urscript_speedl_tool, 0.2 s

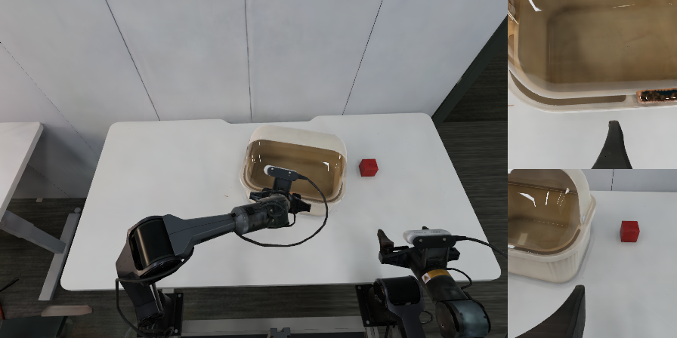R 345 682 239, -2 51 86, 100 -3 4, 99. L 63 766 382, 14 81 57, 97 0 -24, 55. Camera 959, -2 85 53, 100 2 0

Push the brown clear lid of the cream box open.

speedl(in_tool([0.000, 0.000, 0.000, 0.00, 0.00, 0.00]), a=5) # right
rq_move(0) # right
speedl(in_tool([0.008, 0.032, 0.019, 0.01, 0.05, -0.02]), a=5) # left
rq_move(116) # left
